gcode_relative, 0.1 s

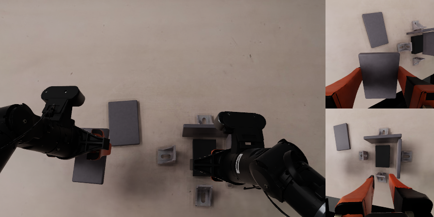R 242 -111 140, 24 21 -95, 1 -98 -21, 30. L 285 149 124, 11 -39 -91, -16 -91 37, 69. Camera 60 5 899, 37 0 -93, -1 -100 0

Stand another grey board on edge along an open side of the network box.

T1 G91 G1 X-1.7 Y11.3 Z9.4 A3.1 B-0.9 C1.0 S31.0
T2 G91 G1 X0.7 Y-5.4 Z6.3 A-2.2 B-0.1 C1.3 S28.0
